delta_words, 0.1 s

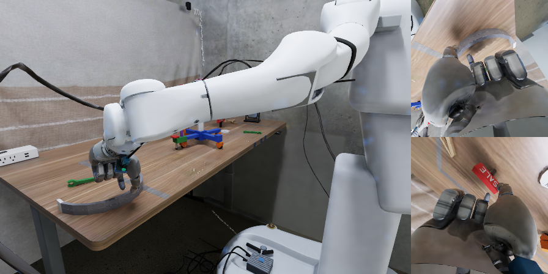R 78 259 1402, 15 97 20, 82 -1 -57, 28, tips -49 -143 233, -46 -178 233, -20 -142 134, 1 -143 131, 21 -149 123. L -207 292 537, 0 100 1, -86 0 51, 26, tips -65 147 218, -64 182 219, -32 149 122, -11 151 120, 9 157 112. Camera 329, 0 27 96, 100 0 0

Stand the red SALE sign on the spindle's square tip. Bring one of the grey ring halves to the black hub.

R right 3 down 11 tipaway 0 open 3i500500500 L down 7 tipaway 0 open 2t500501500i500499500
